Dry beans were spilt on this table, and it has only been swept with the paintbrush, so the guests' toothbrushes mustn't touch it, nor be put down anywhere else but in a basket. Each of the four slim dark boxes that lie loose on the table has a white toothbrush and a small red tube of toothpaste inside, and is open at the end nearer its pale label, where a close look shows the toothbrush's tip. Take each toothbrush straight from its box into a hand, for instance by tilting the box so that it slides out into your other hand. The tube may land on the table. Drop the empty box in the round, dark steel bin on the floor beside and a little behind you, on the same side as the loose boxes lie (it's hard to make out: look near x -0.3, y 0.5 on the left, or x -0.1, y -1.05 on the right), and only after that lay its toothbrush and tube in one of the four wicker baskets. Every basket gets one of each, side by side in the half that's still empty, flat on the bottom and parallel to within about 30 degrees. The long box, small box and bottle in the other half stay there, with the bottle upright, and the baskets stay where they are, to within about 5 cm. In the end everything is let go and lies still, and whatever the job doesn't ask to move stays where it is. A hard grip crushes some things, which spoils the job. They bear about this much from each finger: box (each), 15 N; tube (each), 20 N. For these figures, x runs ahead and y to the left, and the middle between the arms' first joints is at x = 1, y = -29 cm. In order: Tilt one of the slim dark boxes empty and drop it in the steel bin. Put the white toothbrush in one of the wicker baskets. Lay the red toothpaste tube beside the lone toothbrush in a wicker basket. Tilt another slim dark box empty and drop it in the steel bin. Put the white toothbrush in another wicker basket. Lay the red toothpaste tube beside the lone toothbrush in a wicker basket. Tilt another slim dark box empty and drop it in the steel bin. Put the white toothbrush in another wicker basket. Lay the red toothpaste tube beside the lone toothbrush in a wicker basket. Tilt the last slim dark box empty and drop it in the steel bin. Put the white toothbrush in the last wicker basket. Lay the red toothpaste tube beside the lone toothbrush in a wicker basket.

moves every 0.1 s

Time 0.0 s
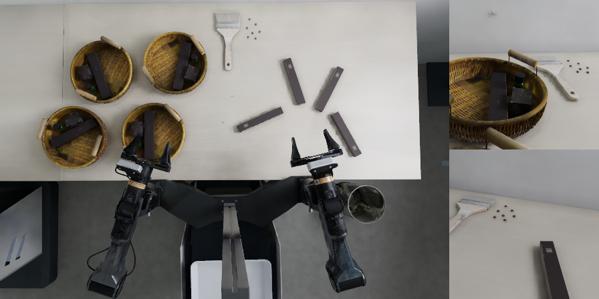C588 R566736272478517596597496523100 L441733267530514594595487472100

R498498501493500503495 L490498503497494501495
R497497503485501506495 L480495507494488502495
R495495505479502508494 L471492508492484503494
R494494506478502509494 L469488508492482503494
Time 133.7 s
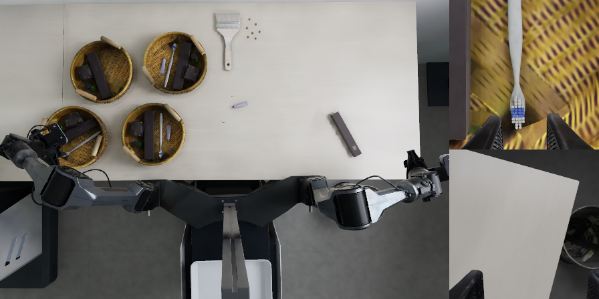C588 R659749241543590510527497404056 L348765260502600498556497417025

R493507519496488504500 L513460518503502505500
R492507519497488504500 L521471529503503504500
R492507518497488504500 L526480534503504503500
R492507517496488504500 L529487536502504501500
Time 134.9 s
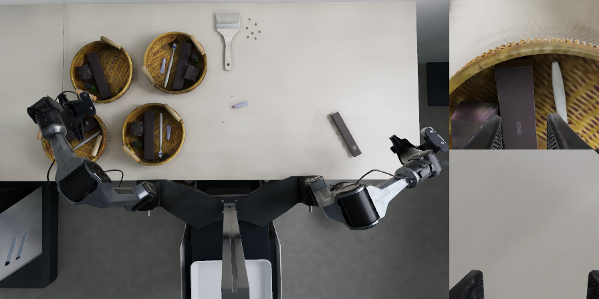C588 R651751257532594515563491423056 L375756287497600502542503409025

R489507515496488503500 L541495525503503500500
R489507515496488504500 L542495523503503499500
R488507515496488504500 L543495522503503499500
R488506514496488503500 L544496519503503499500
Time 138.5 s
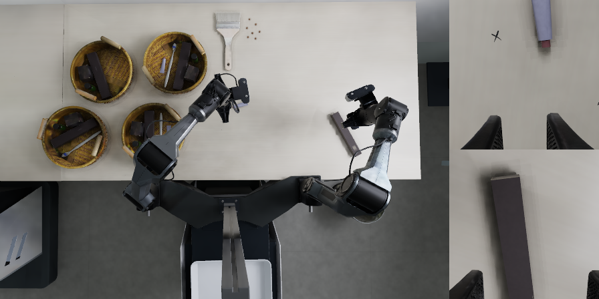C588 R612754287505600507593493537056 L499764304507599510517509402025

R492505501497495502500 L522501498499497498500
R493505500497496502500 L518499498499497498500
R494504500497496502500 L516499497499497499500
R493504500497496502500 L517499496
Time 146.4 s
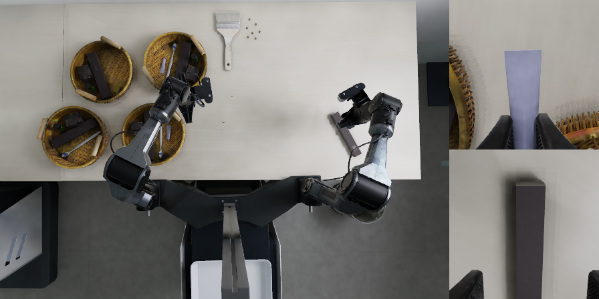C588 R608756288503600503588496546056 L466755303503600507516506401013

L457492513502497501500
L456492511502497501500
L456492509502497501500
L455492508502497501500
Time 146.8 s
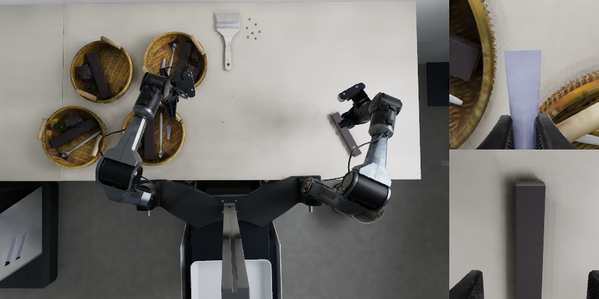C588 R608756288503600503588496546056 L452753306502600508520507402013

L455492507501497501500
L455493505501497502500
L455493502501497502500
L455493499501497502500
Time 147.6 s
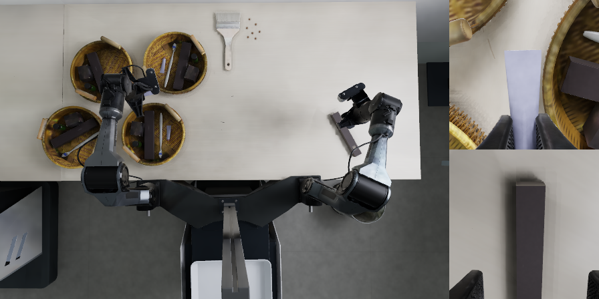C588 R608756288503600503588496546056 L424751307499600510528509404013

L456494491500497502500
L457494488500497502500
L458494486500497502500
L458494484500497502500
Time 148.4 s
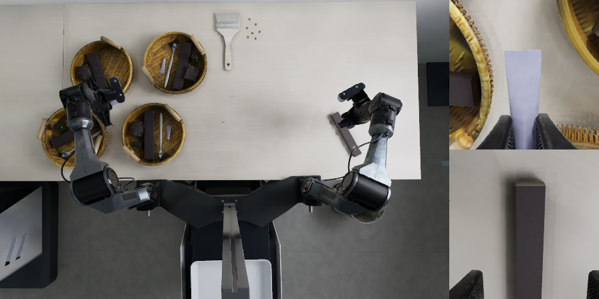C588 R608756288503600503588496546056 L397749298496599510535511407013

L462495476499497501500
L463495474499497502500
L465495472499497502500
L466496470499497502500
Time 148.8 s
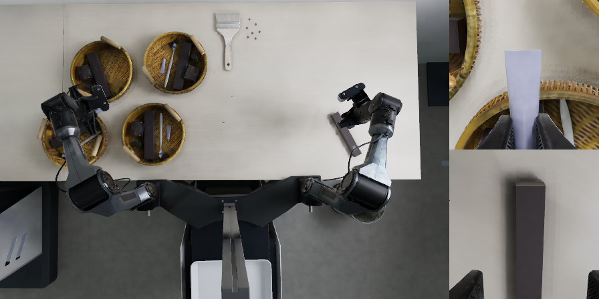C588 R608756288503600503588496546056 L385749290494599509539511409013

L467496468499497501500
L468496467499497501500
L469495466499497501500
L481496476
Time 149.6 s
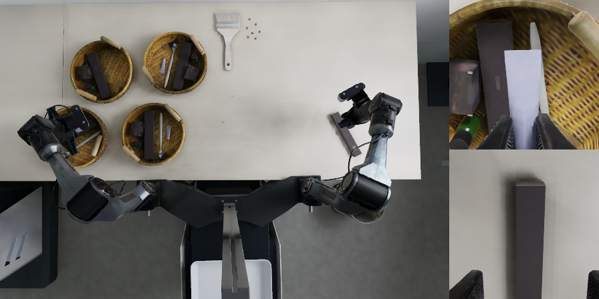C588 R608756288503600503588496546056 L370748275492599508545511411013

L491497485
L493497486499499500500
L493497485
L494497487
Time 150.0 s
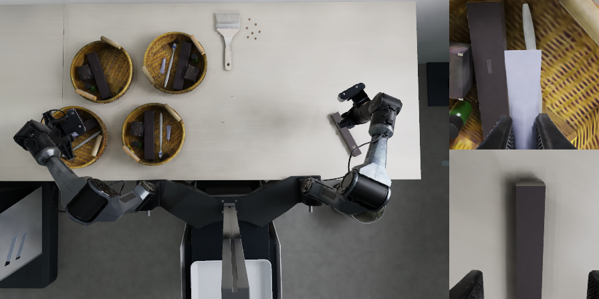C588 R608756288503600503588496546056 L367748271491599507545510411013

L495497488499499500500
L496497489
L496497489
L496497489499499500500
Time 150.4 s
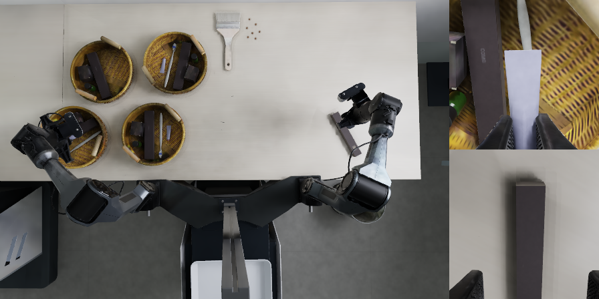C588 R608756288503600503588496546056 L365747269491599507546510412013

L498497491
L500497494
L501497495
L501498496
L501498496
L501498496
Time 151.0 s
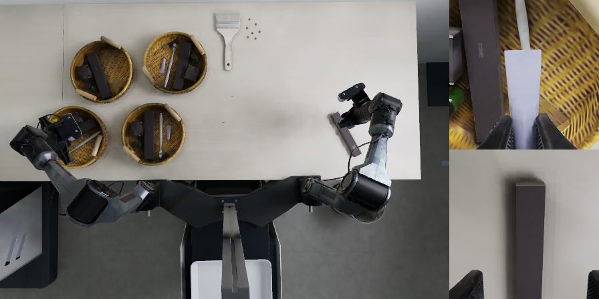C588 R608756288503600503588496546056 L365747268491599507546511412013

L501498496
L501499497
L501499498
hold
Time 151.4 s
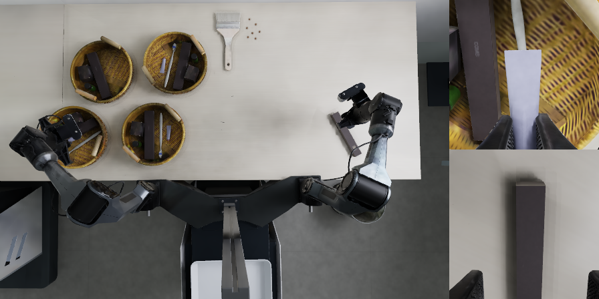C588 R608756288503600503588496546056 L365747267491599506547510412013

hold
hold
hold
R502512499500500501495 L495511496497500498500
R504524499500500501495 L491522492493500495500
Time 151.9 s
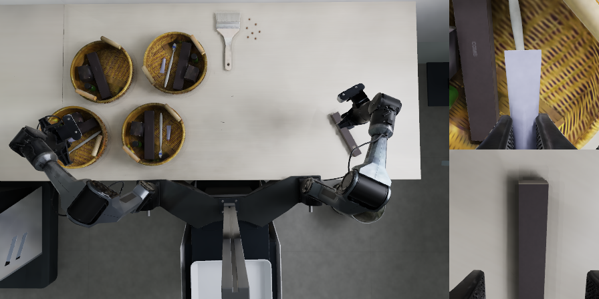C588 R608757287502600501588498547053 L365748266492600505547508412013

R504534497 L489532488490500492500
R506537498 L489536487488500491500
R506536498 L490536489490500492500
R505536498501501500500 L491536490491500494500
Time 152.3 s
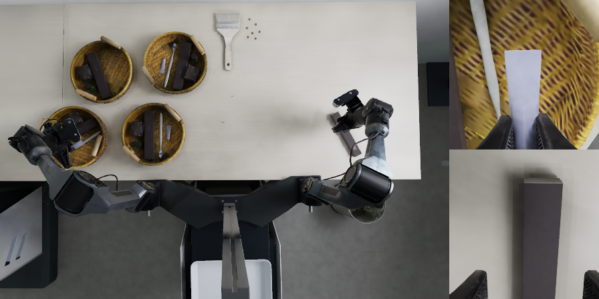C588 R608769285501600500588499547052 L362759261502600492547492412013

R505536500 L493537493494500496500
R504537501 L493538496496500497500
R504525502 L495538499
R504512502 L497535500
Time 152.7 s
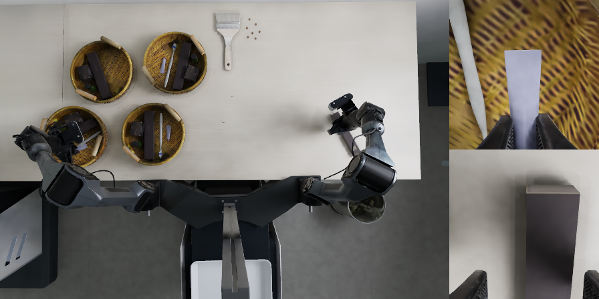C588 R608779284500600499589500546052 L361770260506599488546487412013

R504503503 L499530501
R504501502 L499521501
R503501502 L498518502
R503501502 L498516501
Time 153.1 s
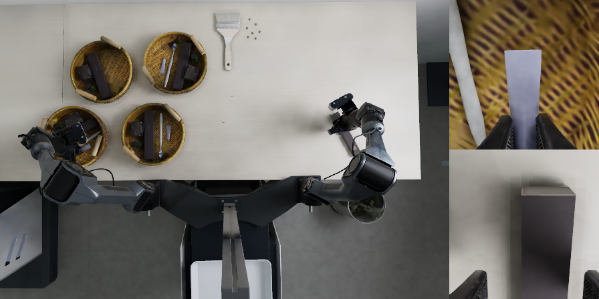C588 R608780285501600500589499546052 L361776260506599488546487412013

R502501501 L499516501
L500516501
L500515501
L499515501
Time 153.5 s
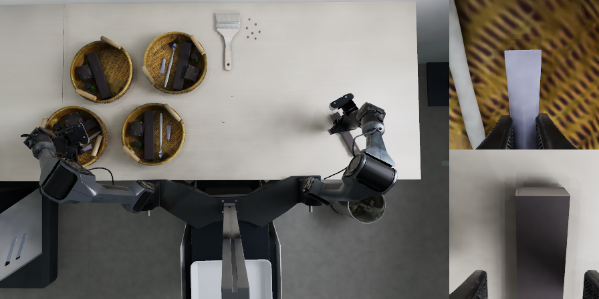C588 R609780285501600501589499546052 L361779260506599488546487412013

L499514501
L500512500
L500509500
L500507500
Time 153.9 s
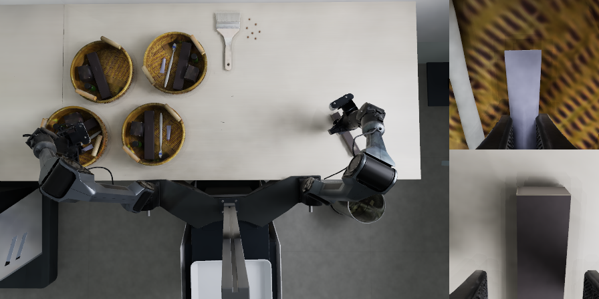C588 R609780285501600501589499546052 L360781260506599488546487412013

L500506500
L500506500
L500506500
L501505500
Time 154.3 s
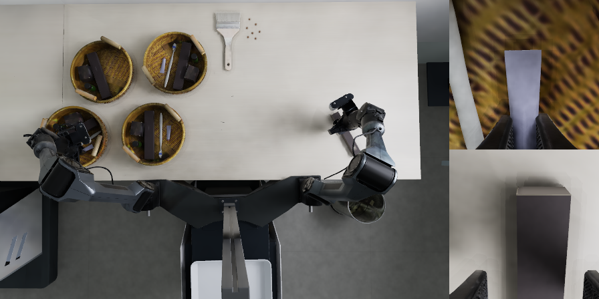C588 R609780285501600501589499546052 L360782260506599488546487412013

L501503500
L500501500
hold
hold
hold
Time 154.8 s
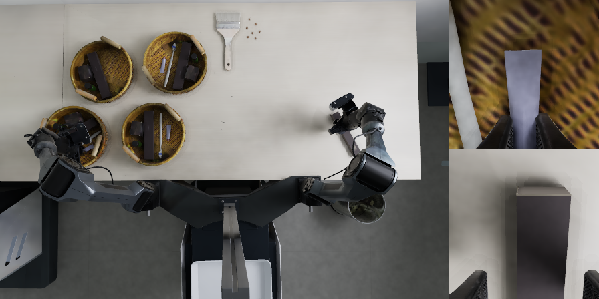C588 R609780285501600501589499546052 L361783260506599488546487412013

R500507500500500500495 L500500501500500500514
R500514500500500500495 L500500501500500500511
R500515501500500500494 L500500501500500500506
R501512501500500500494 L500499500
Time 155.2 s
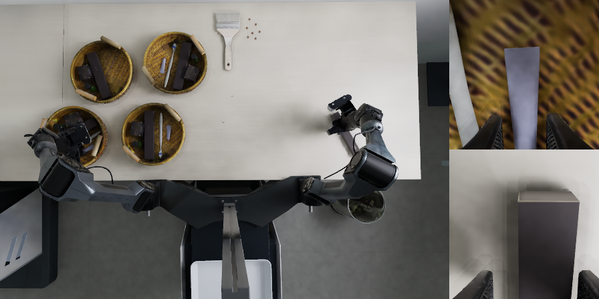C588 R609784285501600501589499546044 L361783260506599488546486413024

R501506501500500500494 L500485500
R501503501500500500494 L500470500
R501501500500500500494 L500457500501501501500
R500500500500500500494 L499450500
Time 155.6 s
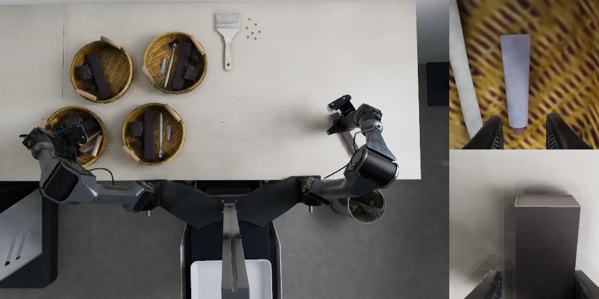C588 R609785285501600500589499546036 L360775260505599488547487413024

R500499501501500499494 L500450501502501503500
R500500501500500499494 L502450501503500504500
R500500500500500500494 L508456511505501505500
R500499500500500500494 L514462521507501505500
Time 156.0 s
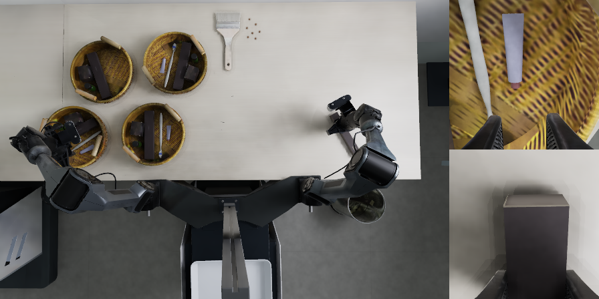C588 R609785285501600501589499546028 L360761260499600490547492412024

L520475532507502504500
L524485538508501502500
L527492540507501501500
L528494541508500500500
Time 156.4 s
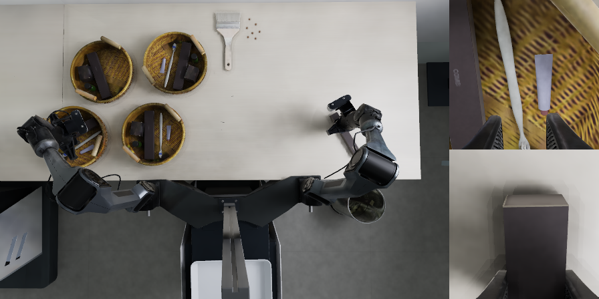C588 R609785285501600501589499546027 L367758271497600496545498411024

R500485500 L530495540508500500500
R500471500 L531496539508500500500
R496461504500504501500 L533496537508501500500
R491458507500508502500 L535497536508501499500
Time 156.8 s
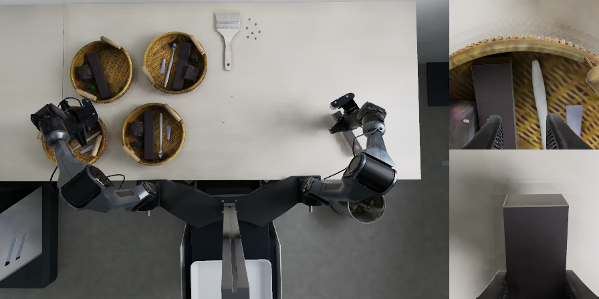C588 R609777285501600501589498545027 L376757282497600502544503410024

R482469513499516504500 L537497534508500498500
R474479517499521506500 L538497532508500498500
R469487520499524507500 L540497530508500497500
R468490520498525507500 L540496529507500497500
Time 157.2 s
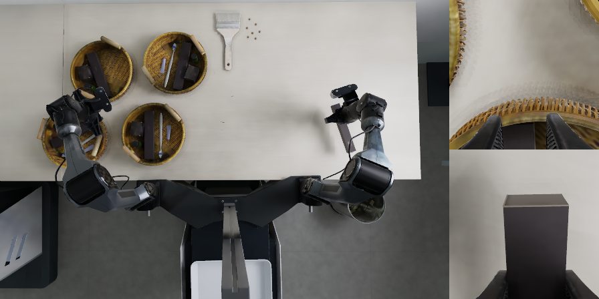C588 R602770291497600501597502525027 L388758292498600508543508410024

R467493520498526507500 L542496527507500497500
R466494519497526507500 L543496525507500497500
R466495520498526507500 L544496523507500496500
R466494520499526507500 L544496522507500495500
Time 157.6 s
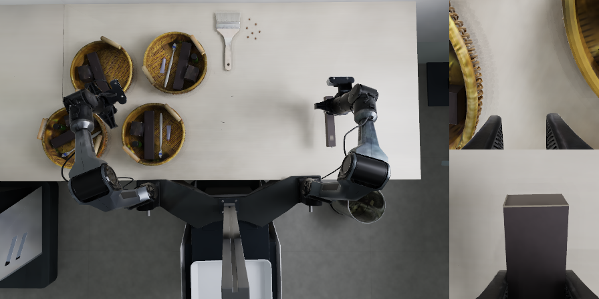C588 R592769298492600501600508497027 L400758299501599513543512410024

R466495520500526507500 L545495520507500495500
R466495520500525508500 L546495518506499495500
R467495521501525508500 L547495516506499495500
R468495522501525507500 L548495515506499494500
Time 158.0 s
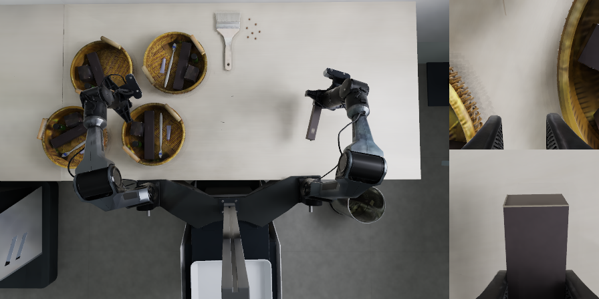C588 R582768303486599503594515470027 L414758305505598518543514411024

R468495523502526506500 L548495512505500494500
R469496524503526506500 L548495510505500494500
R470496525504526505500 L549495508505500494500
R471496526505526504500 L549495506505499493500
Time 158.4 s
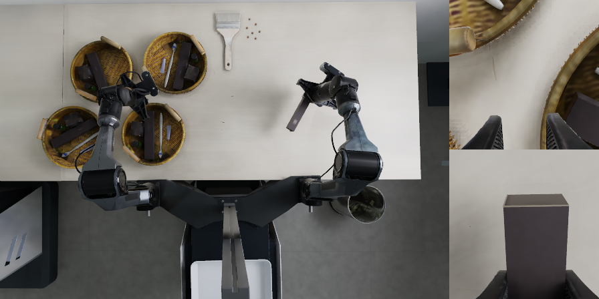C588 R573767309483598509582519446027 L429758307510597521543515411024

R470496526505526504500 L549494504504499493500
R470497526506526504500 L549494503504499493500
R470496526507526504500 L550494501504499493500
R469496526508526505500 L550494499503499492500
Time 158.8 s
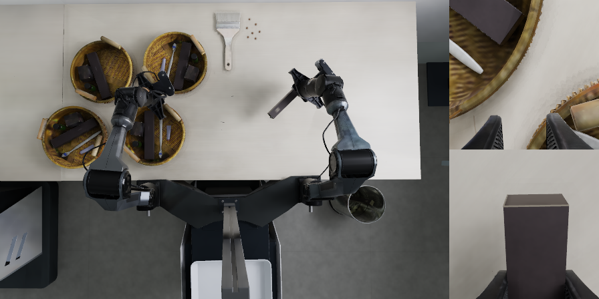C588 R563767316484597519562525426027 L443758308516596523544514411024

R465495522507523505500 L549494496503499492500
R462495517507521506500 L549494495503500492500
R460495505505514504500 L548494493502500492500
R460496495504508503500 L548493491502499492500
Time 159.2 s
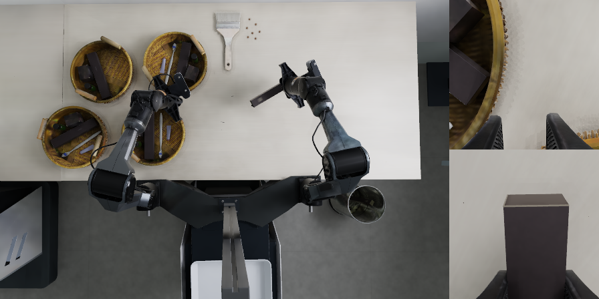C588 R551766319485595527544531416027 L458758306522595524544512411024

R474498493502503501500 L548493489501499491500
R487497496 L547494487501499491500
R497496501 L547494485501499491500
R500495503 L546493484501499491500
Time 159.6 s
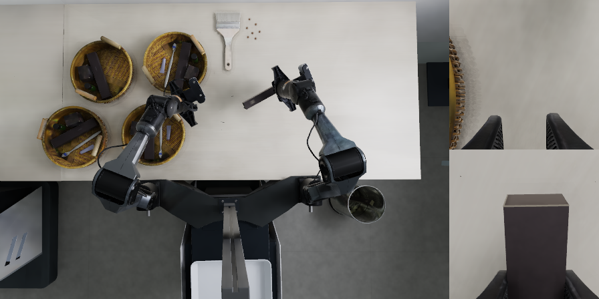C588 R546767317485595527543531415027 L472758301528593523545509411024

R500495503 L546493482500499492500
R500495503 L545494482500499492500
R500496502 L545497483499499492500
R500497501 L545500484499499492500
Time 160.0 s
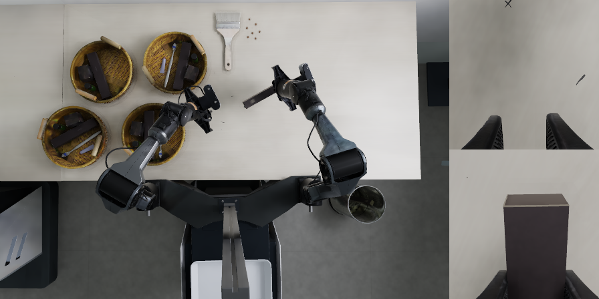C588 R546766318485595529543532416027 L485757295534591522545505411024

L544508490499499492500
L544514495499499493500
L538518503499499495500
L532517508500499496500
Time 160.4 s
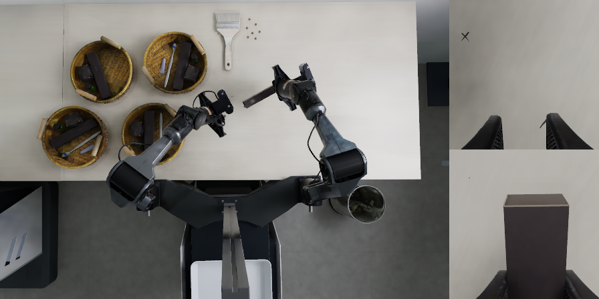C588 R546765318485595529543533416027 L497764293538591519545500411024

L527513511502499497500
L519506509502499497500
L517504508502499497500
L515503507502499497500
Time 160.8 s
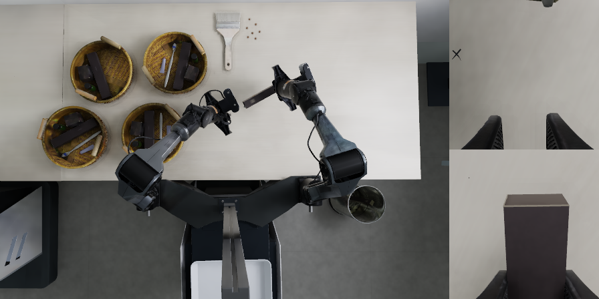C588 R546765318485595529543533416027 L501769295538591520545500411024

L515503507502500497500
L514502506502500497500
L514501506502500497500
L513500506502500497500
